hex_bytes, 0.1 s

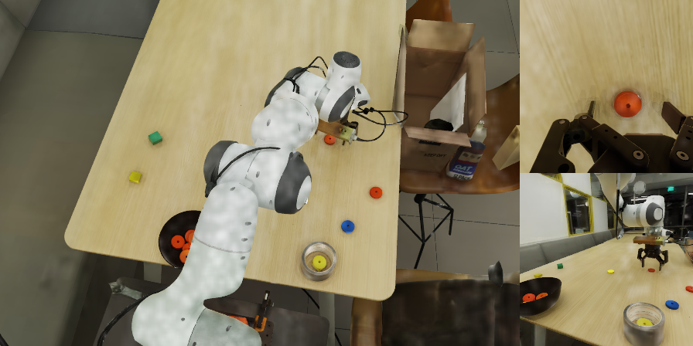R 215 1284 910, -1 100 0, -89 -1 45, 88. Camera 1297, 0 85 52, 100 0 0

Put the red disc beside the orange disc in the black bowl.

8008008008008008000BA
